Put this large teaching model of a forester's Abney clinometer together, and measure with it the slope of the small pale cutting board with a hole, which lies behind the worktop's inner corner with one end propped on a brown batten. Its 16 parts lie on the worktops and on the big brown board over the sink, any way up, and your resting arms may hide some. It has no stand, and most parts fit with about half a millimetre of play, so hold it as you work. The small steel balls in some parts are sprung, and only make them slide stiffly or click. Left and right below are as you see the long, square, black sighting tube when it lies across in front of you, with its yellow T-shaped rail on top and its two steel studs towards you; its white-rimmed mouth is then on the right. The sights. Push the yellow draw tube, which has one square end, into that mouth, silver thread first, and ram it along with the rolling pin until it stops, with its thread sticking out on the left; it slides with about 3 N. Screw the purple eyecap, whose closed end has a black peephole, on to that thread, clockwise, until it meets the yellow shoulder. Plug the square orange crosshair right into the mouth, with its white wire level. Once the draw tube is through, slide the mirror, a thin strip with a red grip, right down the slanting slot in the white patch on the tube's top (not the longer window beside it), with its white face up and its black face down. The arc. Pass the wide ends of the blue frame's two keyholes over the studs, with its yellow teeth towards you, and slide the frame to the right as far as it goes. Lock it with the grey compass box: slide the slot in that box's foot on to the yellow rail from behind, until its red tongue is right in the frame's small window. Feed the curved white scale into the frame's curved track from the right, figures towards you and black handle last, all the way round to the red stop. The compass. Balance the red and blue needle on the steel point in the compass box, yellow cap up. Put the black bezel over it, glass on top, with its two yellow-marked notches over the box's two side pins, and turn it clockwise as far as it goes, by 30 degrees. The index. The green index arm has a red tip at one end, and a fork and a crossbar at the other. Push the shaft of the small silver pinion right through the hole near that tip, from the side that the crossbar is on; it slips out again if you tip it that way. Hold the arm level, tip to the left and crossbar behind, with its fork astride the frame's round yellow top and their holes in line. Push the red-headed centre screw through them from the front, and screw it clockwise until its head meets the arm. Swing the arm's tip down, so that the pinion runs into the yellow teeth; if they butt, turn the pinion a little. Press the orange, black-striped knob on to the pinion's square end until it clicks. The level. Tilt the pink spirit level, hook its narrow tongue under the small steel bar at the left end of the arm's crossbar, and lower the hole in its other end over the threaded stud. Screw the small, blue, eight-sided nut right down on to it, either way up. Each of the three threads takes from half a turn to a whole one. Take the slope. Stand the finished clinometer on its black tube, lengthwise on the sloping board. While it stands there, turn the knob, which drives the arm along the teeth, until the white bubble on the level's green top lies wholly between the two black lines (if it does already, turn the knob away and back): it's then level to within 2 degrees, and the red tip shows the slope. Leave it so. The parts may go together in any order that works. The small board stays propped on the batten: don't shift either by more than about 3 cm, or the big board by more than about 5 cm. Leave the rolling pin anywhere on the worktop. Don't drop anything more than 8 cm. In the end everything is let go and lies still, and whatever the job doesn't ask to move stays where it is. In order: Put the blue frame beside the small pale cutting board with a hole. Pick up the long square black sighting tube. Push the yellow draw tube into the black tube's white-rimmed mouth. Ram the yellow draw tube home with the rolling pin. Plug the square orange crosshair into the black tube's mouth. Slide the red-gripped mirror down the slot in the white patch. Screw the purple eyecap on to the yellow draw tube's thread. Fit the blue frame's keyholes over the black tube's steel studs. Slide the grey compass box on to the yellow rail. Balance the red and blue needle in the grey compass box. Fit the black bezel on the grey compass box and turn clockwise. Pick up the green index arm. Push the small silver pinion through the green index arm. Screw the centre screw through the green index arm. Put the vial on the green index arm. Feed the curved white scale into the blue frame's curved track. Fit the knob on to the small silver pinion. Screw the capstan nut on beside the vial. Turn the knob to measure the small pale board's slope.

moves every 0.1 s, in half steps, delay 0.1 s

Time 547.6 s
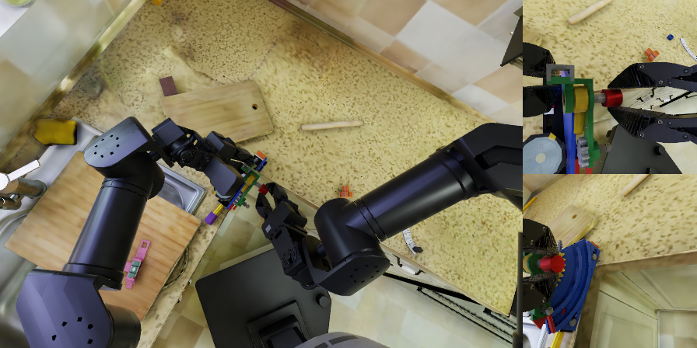C576 R524670274483577561446545429022e600576268 L516675290563578501446544428006e459604214

R493498507
R494498505
R494498505
R494498505
